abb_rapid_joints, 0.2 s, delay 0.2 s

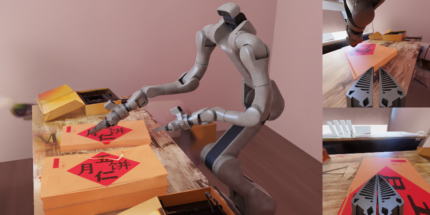R joints -48 -17 -6 -91 25 -33 -16, 685 -313 66, 83 -11 -54, -13 -99 0, 0. L joints 57 22 66 -106 -4 19 21, 329 -231 58, 63 -65 -43, -75 -65 -13, 18. Base. Camera 983 1627 919, -33 -88 -34, -94 35 0
T_ROB_R: MoveAbsJ [-47.9,-16.5,-5.8,-90.7,24.9,-33.0,-15.8], vmax, fine, tool0;
T_ROB_R: g_MoveTo 0.0;
T_ROB_L: MoveAbsJ [56.9,22.3,66.5,-106.0,-3.9,19.2,20.7], vmax, fine, tool0;
T_ROB_L: g_MoveTo 17.6;
Set_base [0.0,0.0,0.0];

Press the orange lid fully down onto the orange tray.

T_ROB_L: MoveAbsJ [59.9,28.0,66.1,-120.2,-3.5,27.2,22.0], vmax, fine, tool0;
T_ROB_L: g_MoveTo 39.9;
Set_base [-0.2,0.1,0.0];
